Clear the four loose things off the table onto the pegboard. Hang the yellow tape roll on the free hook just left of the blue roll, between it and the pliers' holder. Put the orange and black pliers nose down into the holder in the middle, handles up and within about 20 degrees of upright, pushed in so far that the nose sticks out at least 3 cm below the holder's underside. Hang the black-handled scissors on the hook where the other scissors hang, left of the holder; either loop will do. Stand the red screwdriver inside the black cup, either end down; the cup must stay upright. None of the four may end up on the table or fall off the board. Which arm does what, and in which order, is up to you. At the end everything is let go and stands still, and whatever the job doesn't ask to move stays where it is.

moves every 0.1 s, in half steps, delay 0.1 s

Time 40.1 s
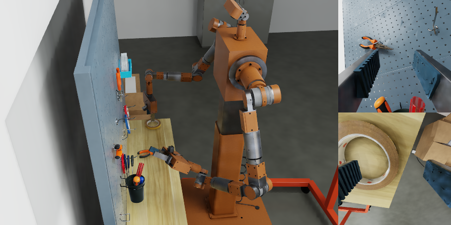C534 R471855754501600500463500593077e547782768 L485763560421442481460524589042e591781519

R498510500
R498510500500500500492
R498510500500500500492
R498508500
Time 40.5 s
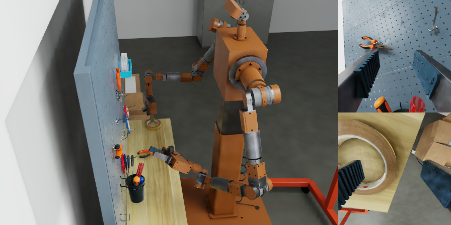C534 R470857755501600501464500593069e547782768 L485763560421442481460524589042e591781519

R500506500500500500491
R500506500500500500491
R500506500500500500489
R500506498500500500491
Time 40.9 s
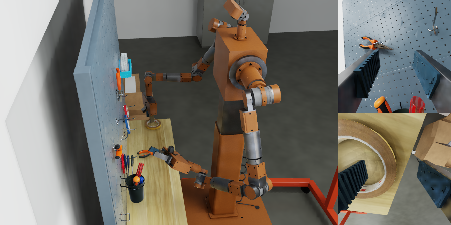C534 R470858755501600501464500593060e547782768 L485763560421442481460524589042e591781519

R500506498500500500489
R502506500500500500491
R502506500500500500495
R500506500
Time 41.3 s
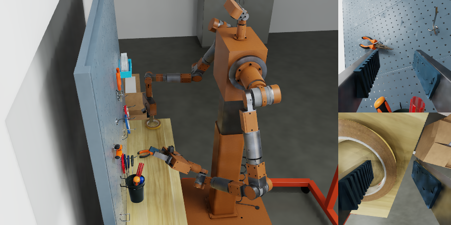C534 R470859755501600501464500593048e547782767 L485763560421442481460524589042e591781519

R500506500
R500506500
R500506500
R500506500
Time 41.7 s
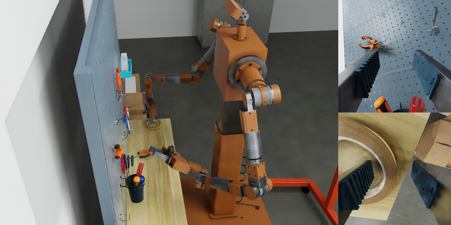C534 R470861755501600501464500593047e547782767 L485763560421442481460524589042e591781519

R502506500
R502506500
R500504500500500500460
R500502500500500500460
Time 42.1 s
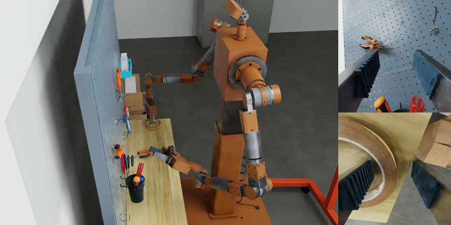C534 R470862755500600501464500593041e547782767 L485763560421442481460524589042e591781519

R500500500500500500464
R500500498500500500477
R500500500500500500483
R500500500500500500483
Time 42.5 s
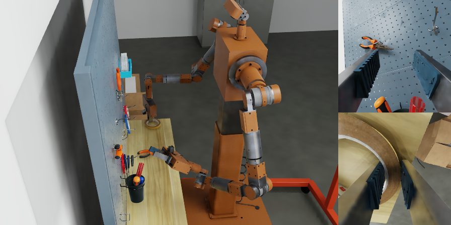C534 R470862755501600501464500593018e547783767 L485763560421442481460524589042e591781519

R500490500500500500483
R500480500
R498478496499502510490
R497478488496502518490
R502482484495502526490
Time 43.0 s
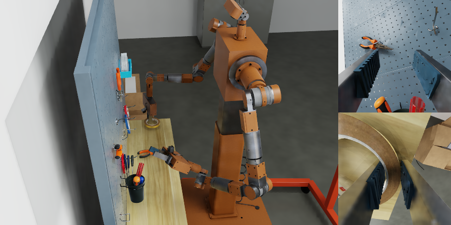C534 R469858753495600499464499593018e550783767 L485763560421442481460524589042e591781519

R500484482494504532490
R504486480492504531490
R502486478492506533490
R504488478494506532490
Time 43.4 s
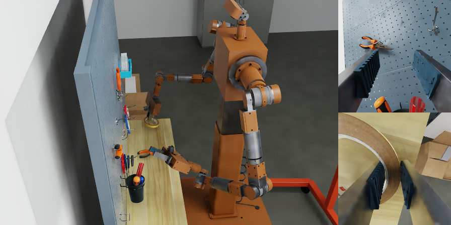C534 R468853749467594495468494595018e568786769 L485763560421442481460524589042e591781519

R504488478494504532490
R504486478492504531490
R506486479492504531490
R504486478492504531490
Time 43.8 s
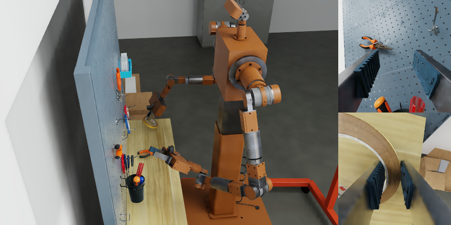C534 R467850744444582492473491596018e585786767 L485763560421442481460524589042e591781519

R504488478492504531490
R504488478492506531490
R505488476492506531490
R505488476494504532490
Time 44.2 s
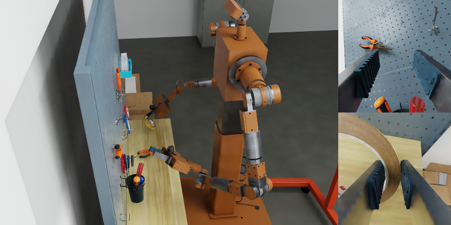C534 R466845739426566490478491597018e597785765 L485763560421442481460524589042e591781519

R504488478494504532490
R502488478493504529490
R502488478493504529490
R503494488496502516490
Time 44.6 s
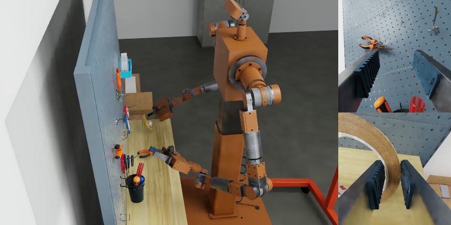C534 R466841734410542490485491598018e604784762 L485763560421442481460524589042e591781519

R504504496
hold
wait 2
R498494468497498506490e500504480
R491472382492496517490e498514427
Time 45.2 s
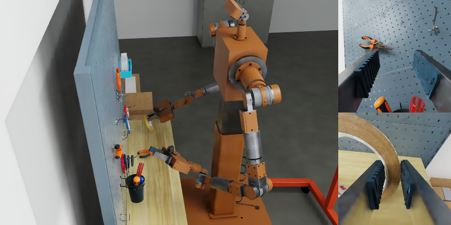C534 R467841731409540489484491598018e605784756 L485763560421442481460524589042e591781519

R489440292489494527490e495518365
R488398245484498534490e493508326
R489366253484504536490e489494324
R496368300487506529490e489482350
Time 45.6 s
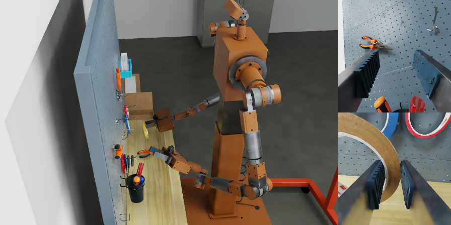C534 R464825689403518485484495599019e604786734 L485763560421442481460524589042e591781519

R502410377490506517490e495482405
R501466456495504506490e496492463
R499496492
hold
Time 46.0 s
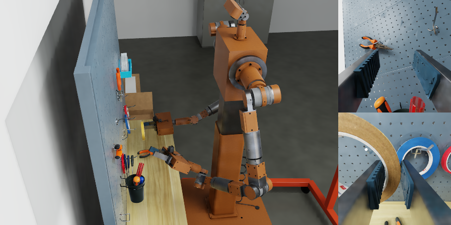C534 R464809667401506488488499599019e603783715 L485763560421442481460524589042e591781519

hold
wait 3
R492500501500500502490
R482500500
R478502500500498502490
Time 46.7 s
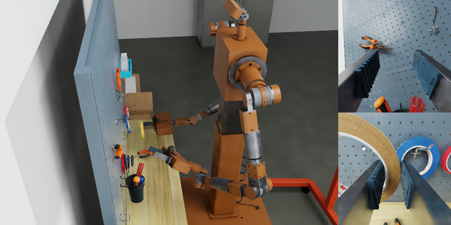C534 R463809667401506488488499599019e601784716 L485763560421442481460524589042e591781519

R478502502
R476502501500500502490
R478502500
R486500498
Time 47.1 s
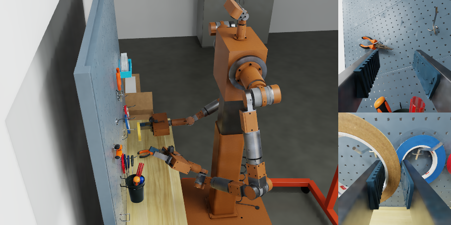C534 R457810667401505487487499599019e596785717 L485763560421442481460524589042e591781519

R488500499
R484502498
R484502498
R486502498
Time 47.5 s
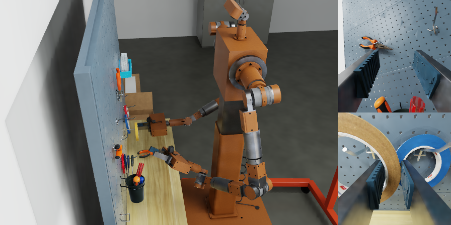C534 R455810667401504487487498599019e593786716 L485763560421442481460524589042e591781519

R488502499
R488502499
R492500499
R494500499
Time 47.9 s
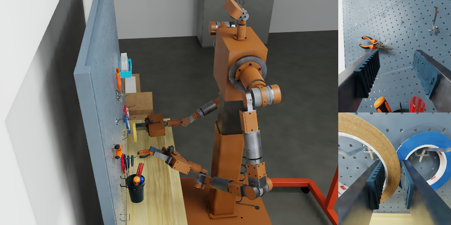C534 R452811667401505487487498599019e590786716 L485763560421442481460524589042e591781519

R492502499
R490502499
R492502499
R492502501
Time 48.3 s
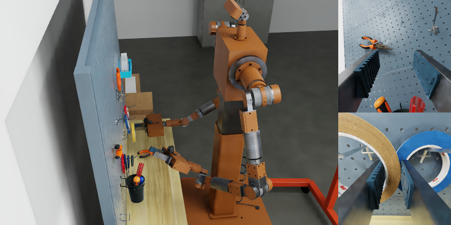C534 R451811667401504487487498599019e589786716 L485763560421442481460524589042e591781519

R492502501
R492502499
R492502499
R494504499
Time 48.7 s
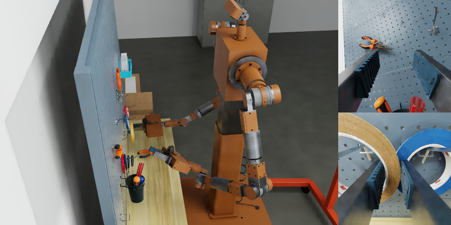C534 R449811666401505487487498599019e587787716 L485763560421442481460524589042e591781519

R498506500
R498508500
R498504500
hold
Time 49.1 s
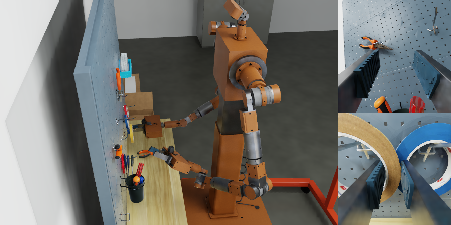C534 R448813666401505488488499599019e586787716 L485763560421442481460524589042e591781519

hold
hold
R500500500500500500528
R500500500500500500528
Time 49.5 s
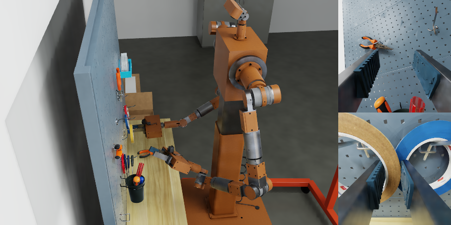C534 R448813666401505488487499599021e586787716 L485763560421442481460524589042e591781519

R500500500500500500521
R500500500500500500509
hold
hold
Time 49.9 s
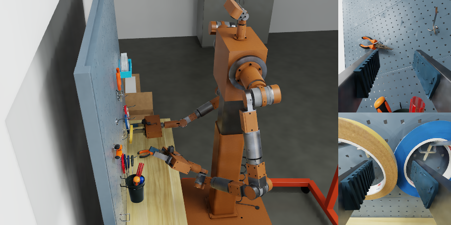C534 R448813666401505488487499599045e587787716 L485763560421442481460524589042e591781519

hold
R510500501
R520500502
R524502501
R522502500
R516502502
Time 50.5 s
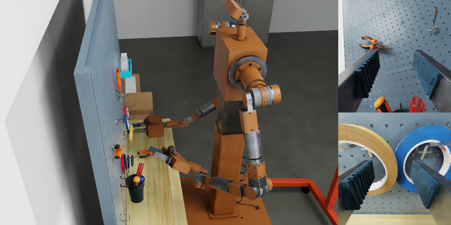C534 R452812667401504488488499599045e589786716 L485763560421442481460524589042e591781519

R514502502
R516500502
R518500502
R510502501
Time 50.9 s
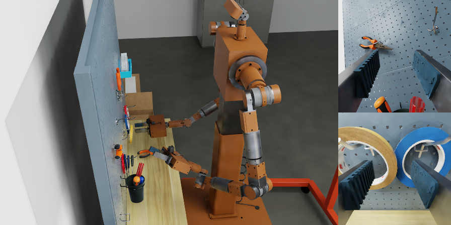C534 R455812667401504488488500599045e592786717 L485763560421442481460524589042e591781519

R508504503500494496540
R508504505501490492540
R509506509501490492532
R507504507501492494520
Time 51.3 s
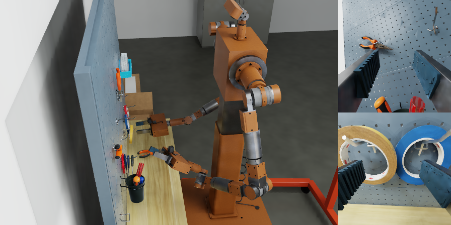C534 R457813668402509482482500598081e595787721 L485763560421442481460524589042e591781519

R505504507502486486507
R506506505502476478500
R505502509502474480500
R503502510502476480500
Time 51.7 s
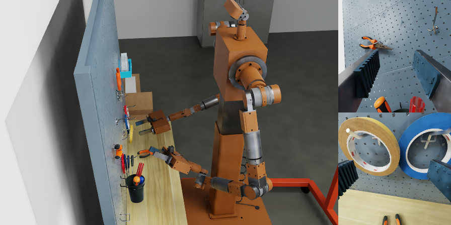C534 R458814668407521469468502595088e596787727 L485763560421442481460524589042e591781519

R503502510502476478500
R503500508502474478500
R501500508502474480500
R501500508502476480500
